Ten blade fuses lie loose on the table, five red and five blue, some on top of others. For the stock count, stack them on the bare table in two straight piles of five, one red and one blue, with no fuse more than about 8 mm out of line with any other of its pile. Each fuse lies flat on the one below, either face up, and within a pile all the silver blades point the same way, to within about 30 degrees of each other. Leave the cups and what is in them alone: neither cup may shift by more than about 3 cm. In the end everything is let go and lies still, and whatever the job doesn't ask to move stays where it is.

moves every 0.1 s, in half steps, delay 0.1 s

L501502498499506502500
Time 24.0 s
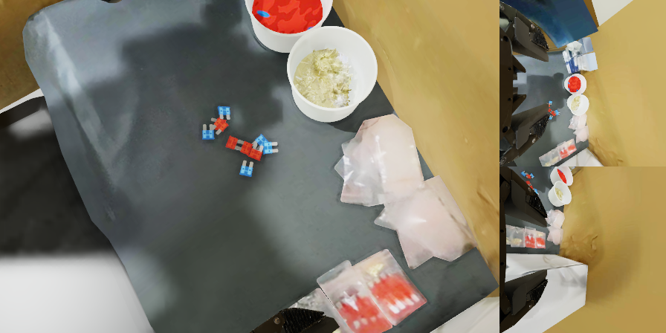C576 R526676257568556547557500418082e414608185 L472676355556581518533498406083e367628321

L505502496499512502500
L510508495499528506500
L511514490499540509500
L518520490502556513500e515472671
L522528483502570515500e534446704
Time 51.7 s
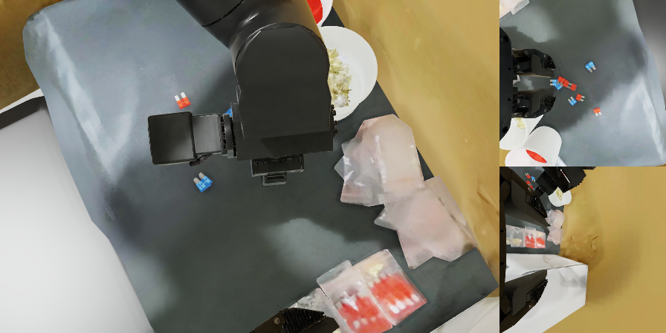C576 R526676257568556547557500418082e414608185 L503739320498598520490480598022e458619344

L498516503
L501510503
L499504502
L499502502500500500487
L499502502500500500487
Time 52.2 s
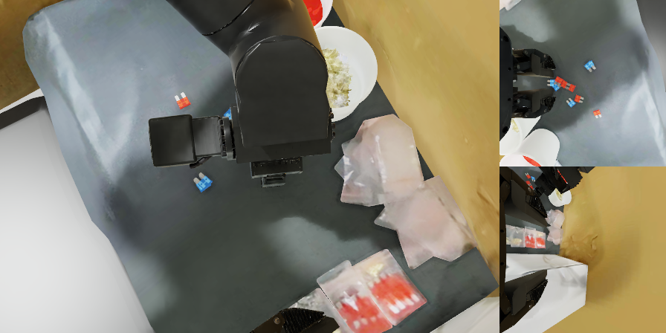C576 R526676257568556547557500418082e414608185 L503742321498598520490480598021e459619341

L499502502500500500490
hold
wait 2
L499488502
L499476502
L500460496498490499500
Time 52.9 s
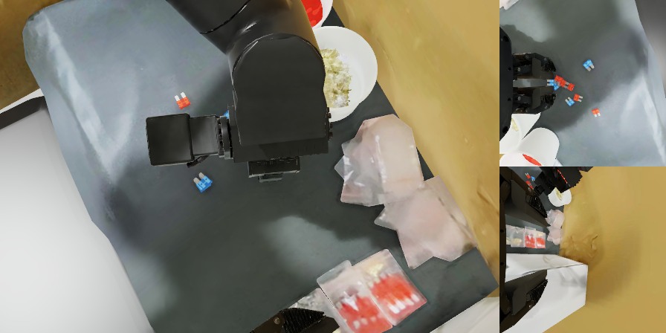C576 R526676257568556547557500418082e414608185 L502741321498598520490479597013e458620343

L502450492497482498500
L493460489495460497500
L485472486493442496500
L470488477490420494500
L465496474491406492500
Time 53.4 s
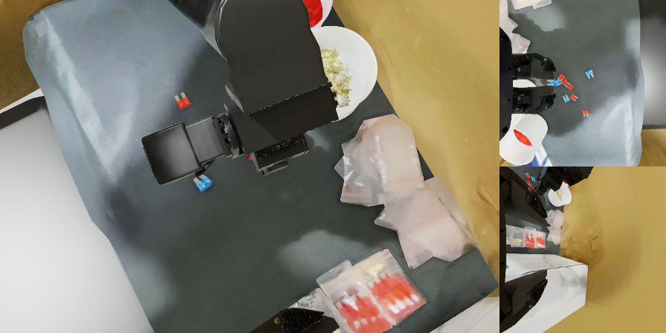C576 R526676257568556547557500418082e414608185 L500732320495598517457482589013e449622352

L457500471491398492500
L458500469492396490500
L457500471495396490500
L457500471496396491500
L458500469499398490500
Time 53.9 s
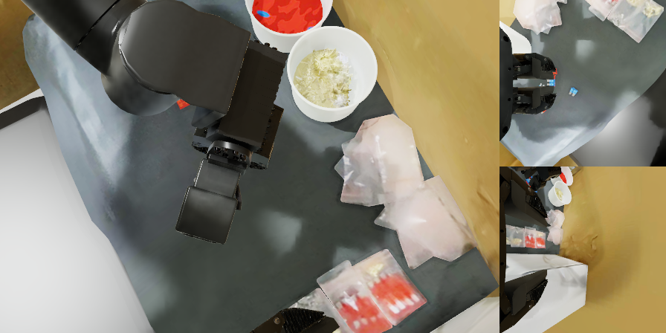C576 R526676257568556547557500418082e414608185 L491732316493600507402492519013e430633349

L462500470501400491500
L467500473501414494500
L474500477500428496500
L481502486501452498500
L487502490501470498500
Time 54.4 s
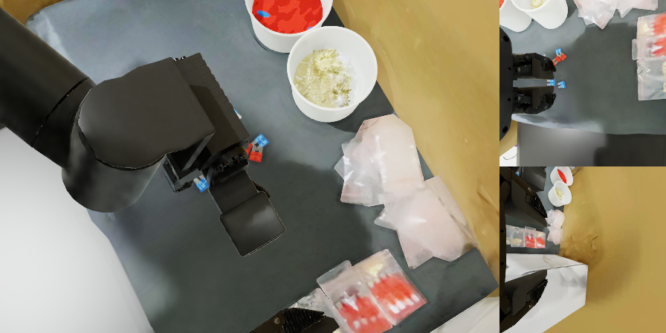C576 R526676257568556547557500418082e414608185 L484732311496600506415500447013e420639332

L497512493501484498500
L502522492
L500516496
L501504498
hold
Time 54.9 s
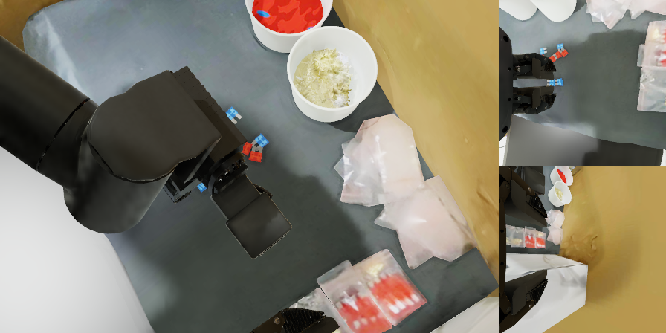C576 R526676257568556547557500418082e414608185 L483736311496600506421501438013e420640326

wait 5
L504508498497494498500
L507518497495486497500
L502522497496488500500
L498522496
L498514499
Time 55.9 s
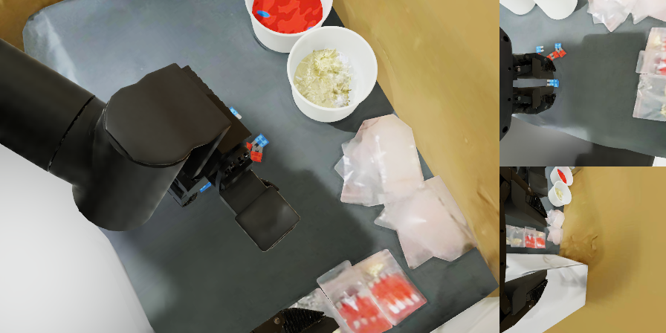C576 R526676257568556547557500418082e414608185 L484739310497600503425500434013e420640324

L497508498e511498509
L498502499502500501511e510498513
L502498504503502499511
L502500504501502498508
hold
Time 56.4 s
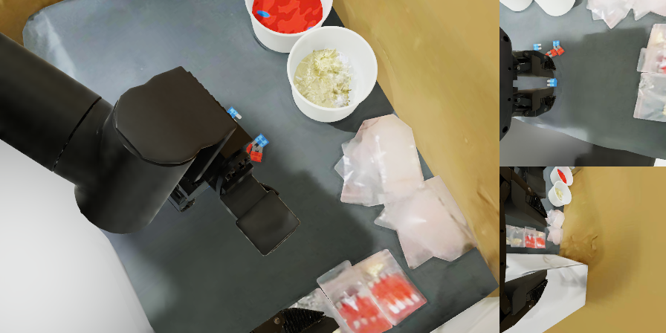C576 R526676257568556547557500418082e414608185 L484740309497600503425500434020e422640324

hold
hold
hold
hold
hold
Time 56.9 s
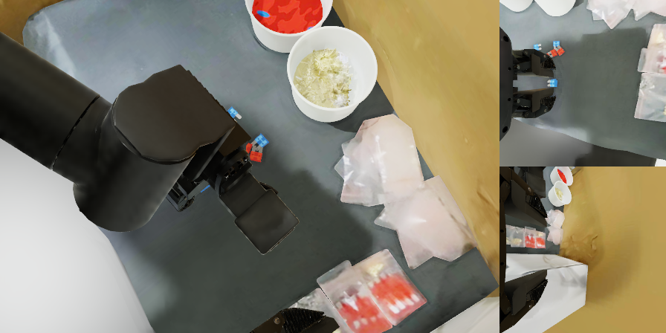C576 R526676257568556547557500418082e414608185 L484740310497600503425500434022e421640325

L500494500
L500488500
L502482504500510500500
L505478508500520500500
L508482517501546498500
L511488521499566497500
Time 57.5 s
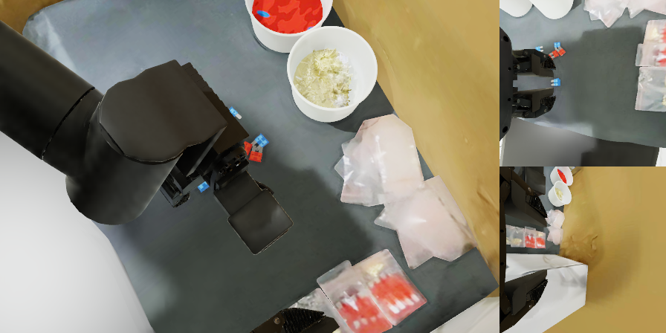C576 R526676257568556547557500418082e414608185 L483737310497600503418499443022e421639331

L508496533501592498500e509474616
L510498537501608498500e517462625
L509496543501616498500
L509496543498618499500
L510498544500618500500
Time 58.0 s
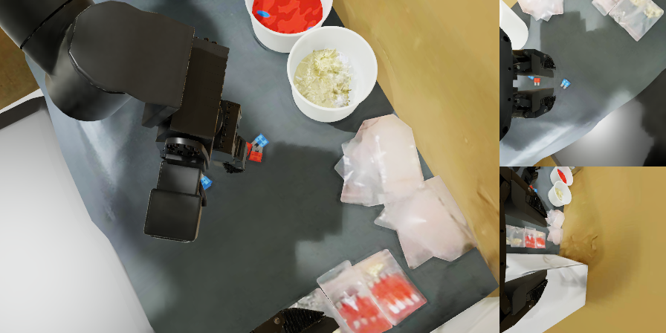C576 R526676257568556547557500418082e414608185 L485736316500600502404500528022e424632356

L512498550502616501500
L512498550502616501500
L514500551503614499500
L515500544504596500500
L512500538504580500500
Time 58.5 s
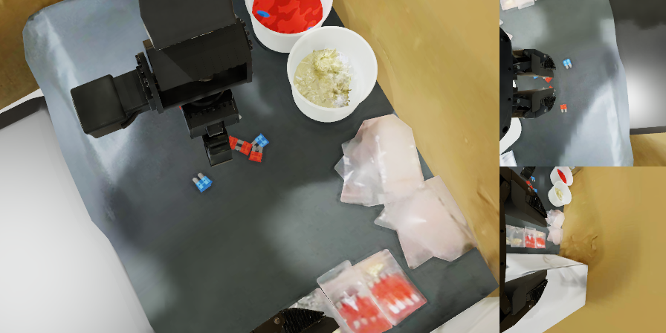C576 R526676257568556547557500418082e414608185 L486736324501600499474501597022e439618369

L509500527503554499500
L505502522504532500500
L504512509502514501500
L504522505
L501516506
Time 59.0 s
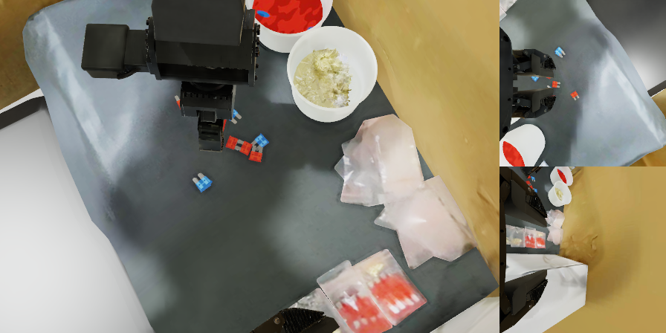C576 R526676257568556547557500418082e414608185 L488738328500600499509501600022e448613367

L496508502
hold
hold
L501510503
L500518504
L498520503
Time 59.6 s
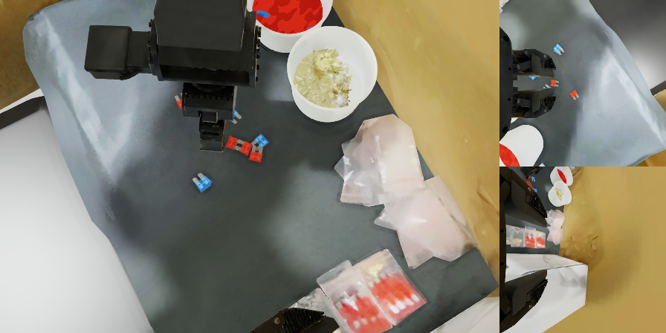C576 R526676257568556547557500418082e414608185 L488740329500600500509500600022e448614366

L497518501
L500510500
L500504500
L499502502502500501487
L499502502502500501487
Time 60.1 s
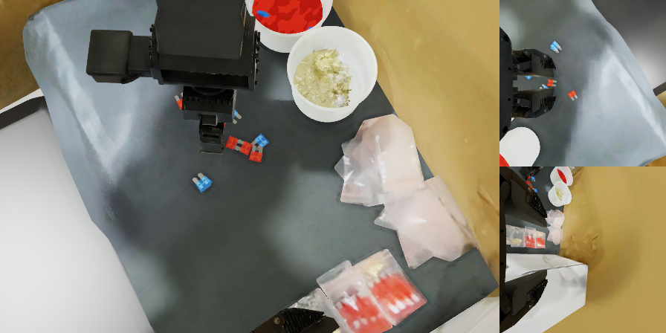C576 R526676257568556547557500418082e414608185 L487743329500600500509500600021e449615364

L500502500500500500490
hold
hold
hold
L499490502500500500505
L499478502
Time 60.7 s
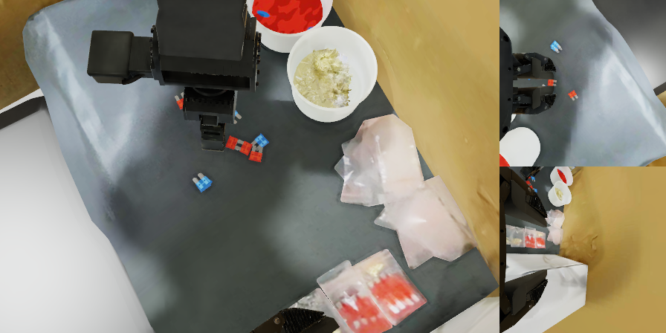C576 R526676257568556547557500418082e414608185 L487743329500600500509500600014e449614364

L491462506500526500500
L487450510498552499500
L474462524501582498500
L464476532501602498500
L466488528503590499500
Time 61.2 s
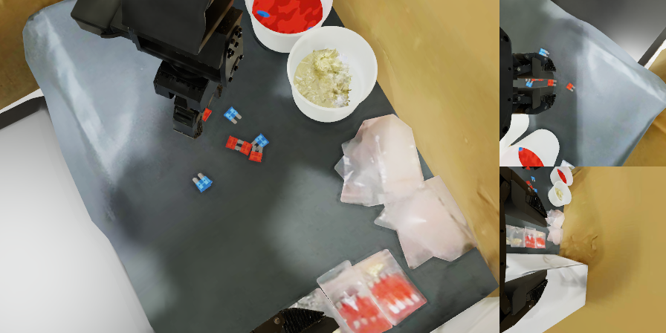C576 R526676257568556547557500418082e414608185 L482735331500600499551501586014e451608370

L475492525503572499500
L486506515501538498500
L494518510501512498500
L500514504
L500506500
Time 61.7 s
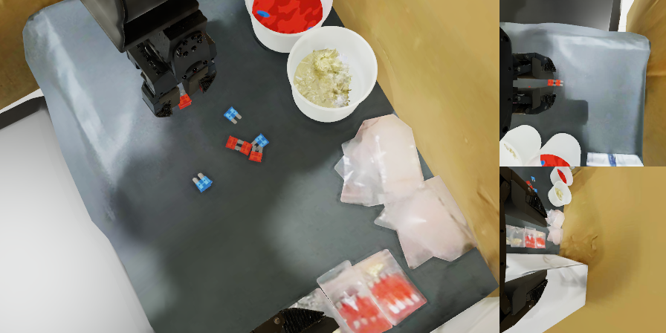C576 R526676257568556547557500418082e414608185 L477736335500600500581500559014e454602372

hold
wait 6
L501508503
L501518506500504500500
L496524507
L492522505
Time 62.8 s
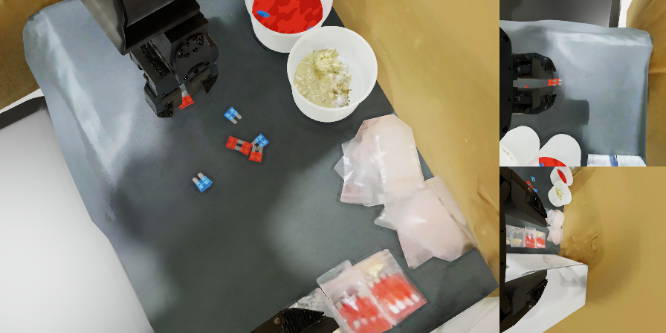C576 R526676257568556547557500418082e414608185 L477739336501600500582500558014e455603370

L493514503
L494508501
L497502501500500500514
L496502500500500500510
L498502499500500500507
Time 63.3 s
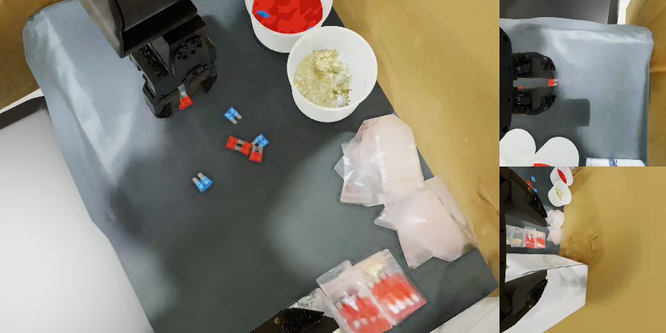C576 R526676257568556547557500418082e414608185 L477741337501600500582499557018e454605370

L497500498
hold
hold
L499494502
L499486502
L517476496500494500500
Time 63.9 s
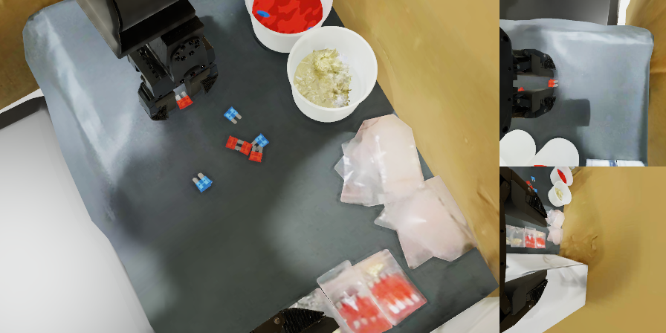C576 R526676257568556547557500418082e414608185 L476741336500600500582500557022e454605369

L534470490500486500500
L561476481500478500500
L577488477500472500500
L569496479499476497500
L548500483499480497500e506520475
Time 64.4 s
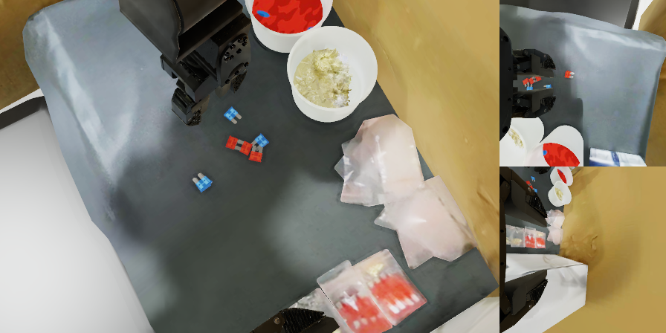C576 R526676257568556547557500418082e414608185 L487736333500600500572500570022e458604366

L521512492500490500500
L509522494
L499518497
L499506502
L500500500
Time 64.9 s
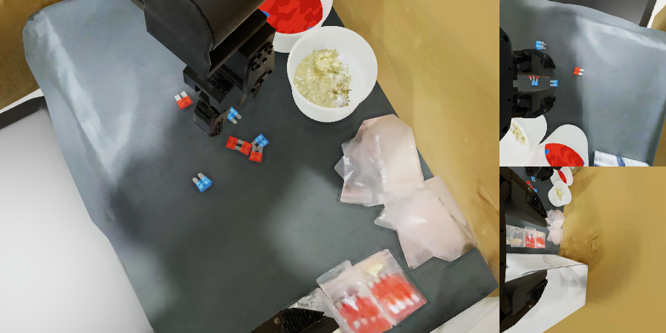C576 R526676257568556547557500418082e414608185 L492739332500600500567500574022e458607362

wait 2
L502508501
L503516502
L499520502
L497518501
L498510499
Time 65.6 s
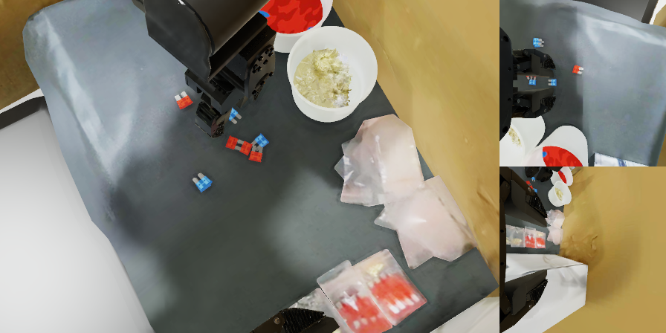C576 R526676257568556547557500418082e414608185 L492742332500600500567500574022e458609361

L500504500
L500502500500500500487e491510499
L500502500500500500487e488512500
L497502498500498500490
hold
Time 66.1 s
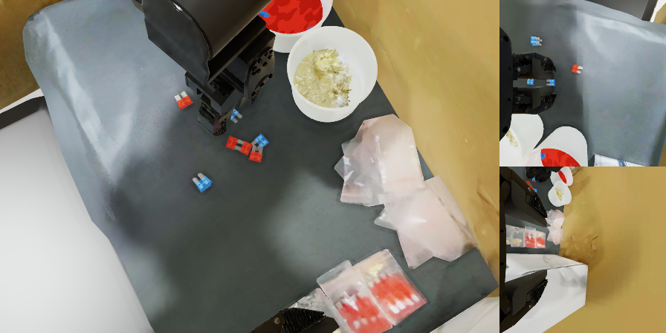C576 R526676257568556547557500418082e414608185 L492743332500600500567499574013e457610360

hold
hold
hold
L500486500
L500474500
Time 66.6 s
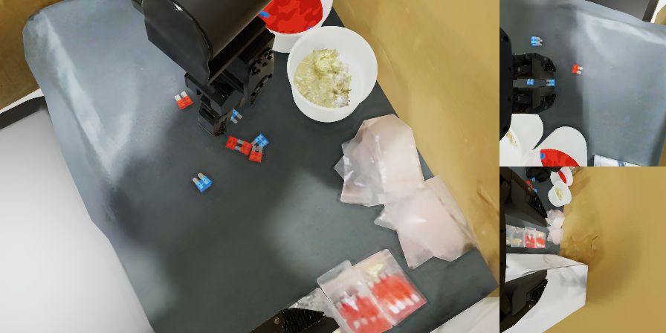C576 R526676257568556547557500418082e414608185 L491743332500600500567500574013e457610361

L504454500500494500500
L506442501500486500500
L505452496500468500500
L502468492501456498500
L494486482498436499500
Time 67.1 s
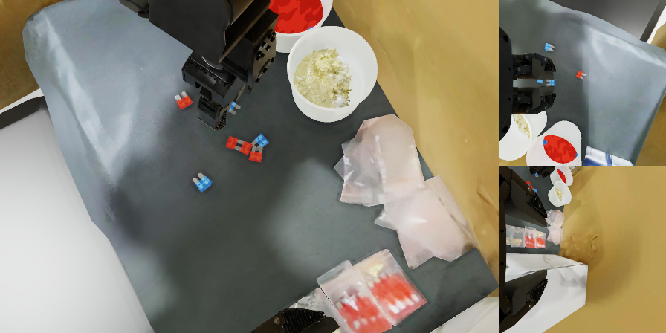C576 R526676257568556547557500418082e414608185 L492732332500600501555499584013e454608366

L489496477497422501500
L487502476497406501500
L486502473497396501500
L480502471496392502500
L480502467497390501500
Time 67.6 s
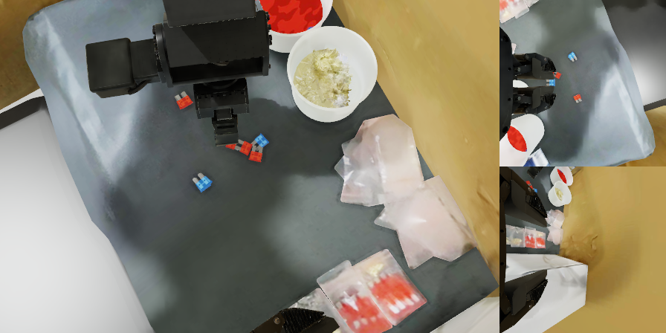C576 R526676257568556547557500418082e414608185 L490731327501600502479499598013e439618368

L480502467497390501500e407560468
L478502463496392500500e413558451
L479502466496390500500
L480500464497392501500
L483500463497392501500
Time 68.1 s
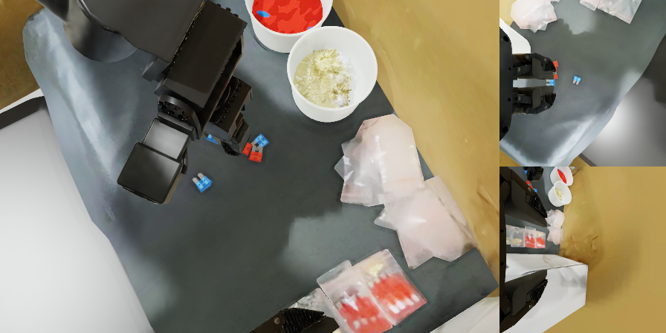C576 R526676257568556547557500418082e414608185 L487731320501600502407500536013e419631358

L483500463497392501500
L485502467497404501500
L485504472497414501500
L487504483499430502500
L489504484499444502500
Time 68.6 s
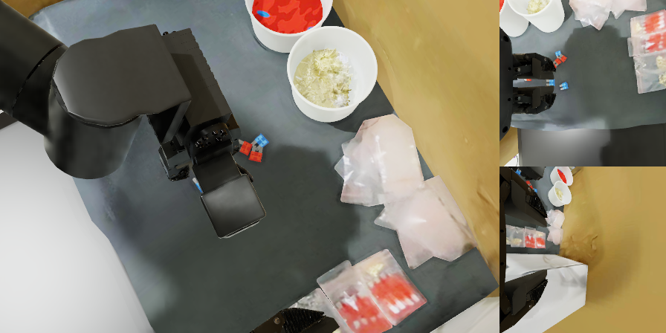C576 R526676257568556547557500418082e414608185 L484731313500600501412501453013e414640336

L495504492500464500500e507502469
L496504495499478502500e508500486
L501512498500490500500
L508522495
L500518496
